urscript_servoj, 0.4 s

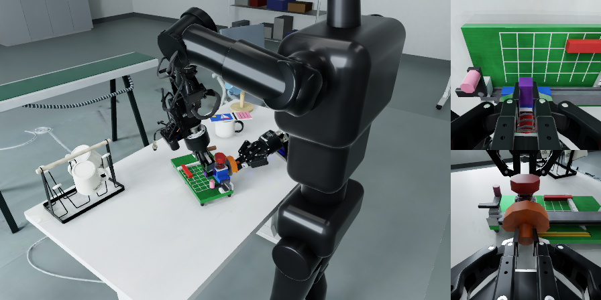R joints 47 -20 -26 87 52 28 23, 275 0 65, 42 82 -39, 89 -45 1, 21. L joints -102 6 55 -78 -69 -4 31, 322 97 76, -10 -24 -97, 90 -44 1, 16. Camera -257 801 704, 50 -69 -52, -81 -59 0
servoj([0.8258, -0.3560, -0.4491, 1.5137, 0.9054, 0.4919, 0.3991]) # right
rq_move(194) # right
servoj([-1.7831, 0.1096, 0.9654, -1.3540, -1.1983, -0.0776, 0.5363]) # left
rq_move(208) # left

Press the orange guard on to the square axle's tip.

servoj([0.8323, -0.3382, -0.4426, 1.5039, 0.9167, 0.4825, 0.3973]) # right
rq_move(212) # right
servoj([-1.7841, 0.1079, 0.9609, -1.3568, -1.1986, -0.0738, 0.5348]) # left
rq_move(255) # left
